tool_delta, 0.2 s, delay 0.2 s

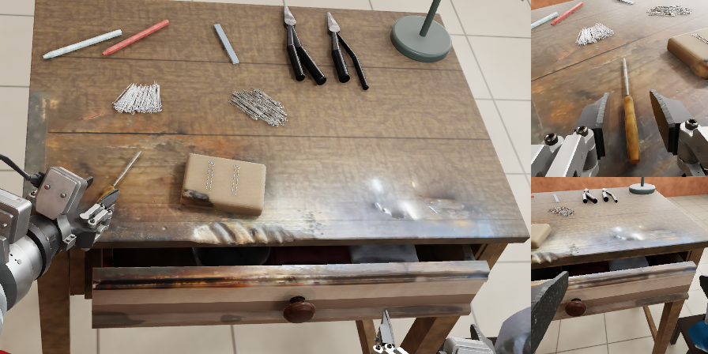R 312 766 484, 4 30 95, 100 1 -5, 100. L -69 830 670, 36 40 84, 92 0 -40, 33. Camera 862, 13 75 65, 99 -17 0

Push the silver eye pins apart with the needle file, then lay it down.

L499499508500500500499
